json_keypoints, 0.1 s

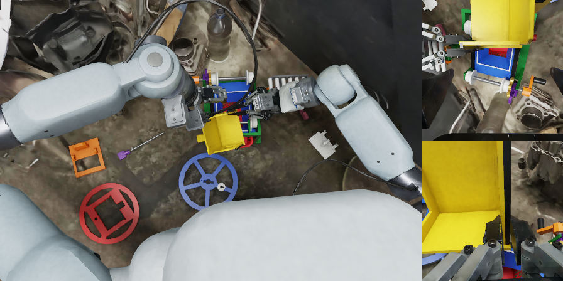R 388 -34 264, 2 84 -55, 95 15 27, 9. L 380 31 348, 5 -32 -94, -6 94 -33, 96. Camera 104 48 1194, 22 -2 -98, -9 -100 0
{"right": {"points": [385.0, -134.8, 330.0, 373.9, -36.5, 260.6, 401.5, -32.1, 268.4]}, "left": {"points": [373.8, 70.3, 461.6, 376.7, 86.2, 329.2, 383.8, -23.3, 367.1]}}

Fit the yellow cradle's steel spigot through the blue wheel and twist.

{"right": {"points": [388.0, -125.8, 334.4, 381.1, -26.5, 266.7, 400.1, -23.5, 272.2]}, "left": {"points": [373.8, 70.0, 461.6, 376.7, 86.0, 329.3, 383.8, -23.2, 367.0]}}
